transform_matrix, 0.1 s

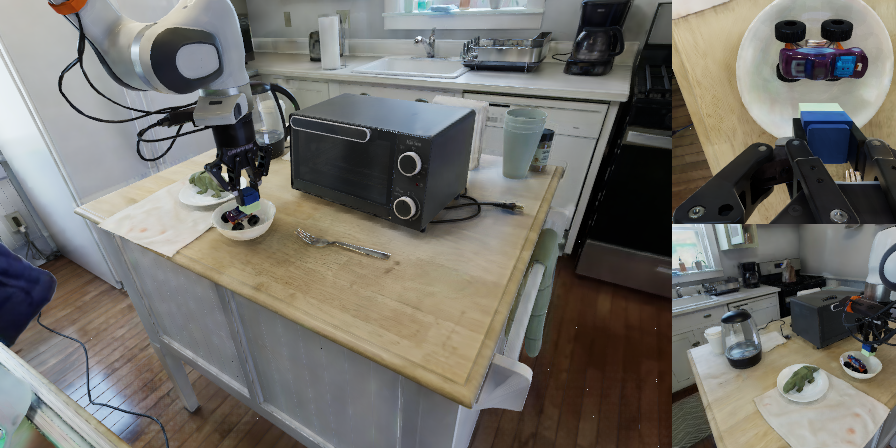R 499 -45 97, 0 1 -100, 96 -26 0, 33. Camera 26 -559 442, 71 46 -53, 51 -86 -6
matrix: 0.263 0.965 0.003 0.499 0.965 -0.263 0.008 -0.045 0.009 0.000 -1.000 0.097; gripper: 0.033

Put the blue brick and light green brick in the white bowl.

matrix: 0.286 0.958 0.004 0.497 0.958 -0.286 -0.002 -0.046 -0.001 0.004 -1.000 0.098; gripper: 0.000
